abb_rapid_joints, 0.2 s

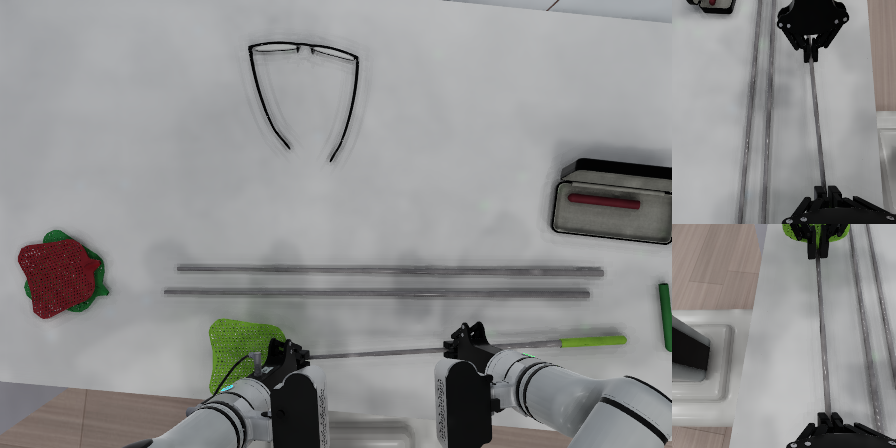R joints 37 83 -141 -92 -109 -61 138, 246 -140 44, -5 28 -96, 100 3 -5, 6. L joints -31 -102 130 106 135 77 -157, 238 59 76, 6 -31 -95, -100 -4 -6, 8. Camera 454 -5 860, -5 2 -100, 1 -100 -2
T_ROB_R: MoveAbsJ [36.6,82.6,-140.6,-92.3,-109.0,-60.8,137.9], vmax, fine, tool0;
T_ROB_R: g_MoveTo 5.5;
T_ROB_L: MoveAbsJ [-30.7,-102.0,130.4,105.9,134.8,77.5,-157.0], vmax, fine, tool0;
T_ROB_L: g_MoveTo 7.8;

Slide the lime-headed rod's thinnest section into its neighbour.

T_ROB_R: MoveAbsJ [39.3,85.9,-141.1,-92.7,-111.0,-61.8,142.1], vmax, fine, tool0;
T_ROB_R: g_MoveTo 1.3;
T_ROB_L: g_MoveTo 0.0;
